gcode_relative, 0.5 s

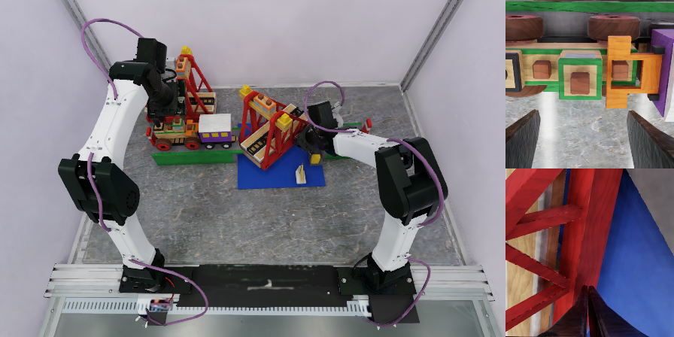R 440 -116 57, 63 18 -75, -49 -66 -57, 0. L 426 263 215, 49 1 -87, 3 -100 1, 55. Camera -110 4 850, 49 3 -87, 1 -100 -3

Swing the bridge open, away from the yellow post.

T1 G91 G1 X9.8 Y0.6 Z-0.2 A-0.4 B-0.3 C4.3 S0.0
T2 G91 G1 X0.0 Y0.0 Z0.0 A0.0 B0.0 C0.0 S55.7
